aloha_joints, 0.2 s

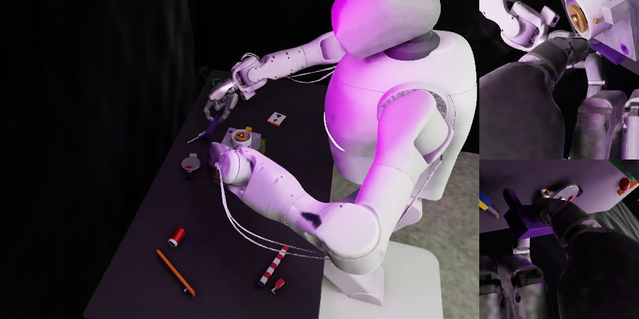R joints 50 -37 35 73 -99 13 -6, 551 -124 84, 4 52 -85, -99 13 3, 12, tips -45 -83 197, -44 -102 196, -28 -77 98, -6 -78 91, 12 -85 82. L joints 58 -66 23 105 -55 14 -12, 423 110 198, -22 -80 -56, 92 2 -39, 5, tips -42 90 191, -42 101 190, -26 79 99, -6 81 93, 13 87 83. Camera 227 890 994, 16 -67 -72, -97 -22 0
[1.011, -1.145, 0.402, 1.839, -0.965, 0.240, -0.218, 0.05, -0.042, 0.090, 0.191, -0.042, 0.101, 0.190, -0.026, 0.079, 0.099, -0.006, 0.081, 0.093, 0.013, 0.087, 0.083, 0.872, -0.638, 0.614, 1.282, -1.731, 0.231, -0.112, 0.13, -0.045, -0.083, 0.197, -0.044, -0.102, 0.196, -0.028, -0.077, 0.098, -0.006, -0.078, 0.091, 0.012, -0.085, 0.082]

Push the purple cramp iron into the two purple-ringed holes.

[1.011, -1.145, 0.402, 1.839, -0.965, 0.240, -0.218, 0.05, -0.042, 0.089, 0.191, -0.042, 0.102, 0.191, -0.026, 0.079, 0.099, -0.006, 0.081, 0.093, 0.013, 0.087, 0.083, 0.845, -0.604, 0.731, 1.465, -1.709, 0.379, -0.272, 0.00, -0.045, -0.083, 0.197, -0.044, -0.102, 0.196, -0.028, -0.077, 0.098, -0.006, -0.078, 0.091, 0.012, -0.085, 0.082]
